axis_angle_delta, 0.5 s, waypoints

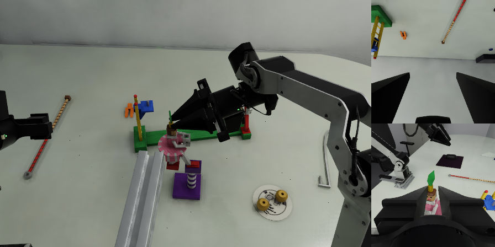R 283 16 258, -28 91 -30, 96 29 -2, 18. L 259 325 259, 81 10 -58, -13 99 -1, 75. Camera -122 -37 708, 66 5 -75, 8 -100 0

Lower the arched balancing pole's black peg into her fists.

right position: 1.1 -2.8 2.3; rotation: -0.50 -0.86 -0.12 2.9; gripper: 1.9
left position: 0.0 0.0 0.0; rotation: 0.09 -0.12 -0.99 0.1; gripper: 7.7
